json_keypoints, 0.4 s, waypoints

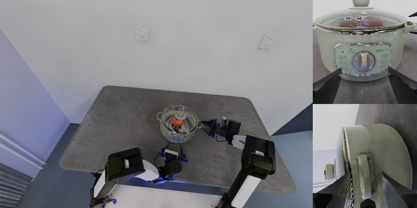R 447 -240 118, 50 83 -25, -15 -20 -97, 42. L 289 -61 100, 96 -20 -19, -20 -98 1, 63. Camera -90 37 855, 68 4 -73, 9 -100 3
{"right": {"points": [387.4, -339.6, 147.7, 451.5, -233.6, 148.2, 442.4, -246.0, 87.9]}, "left": {"points": [173.2, -37.3, 122.6, 280.4, -101.9, 100.4, 297.0, -20.1, 99.8]}}

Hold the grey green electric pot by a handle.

{"right": {"points": [387.4, -339.3, 147.6, 448.5, -237.5, 127.6, 445.6, -241.5, 108.3]}, "left": {"points": [177.4, -38.3, 120.1, 287.8, -86.3, 97.2, 297.8, -37.5, 97.3]}}
